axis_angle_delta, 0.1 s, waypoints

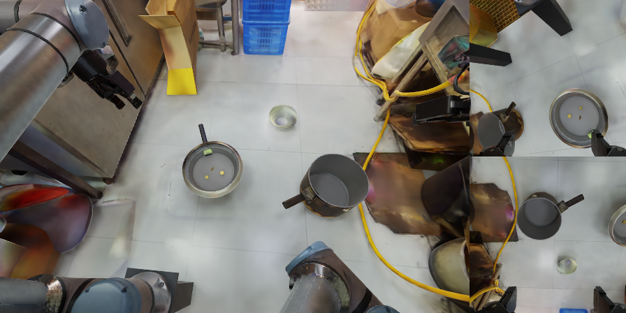R 371 -349 874, 48 -2 -88, 1 100 -2, 87. L 480 344 746, -14 -41 -90, 31 85 -43, 88. Camera 83 -3 1209, 48 7 -87, 8 -100 -4

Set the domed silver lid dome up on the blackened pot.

left position: 1.9 0.2 -2.7; rotation: -0.89 0.33 -0.31 9.5
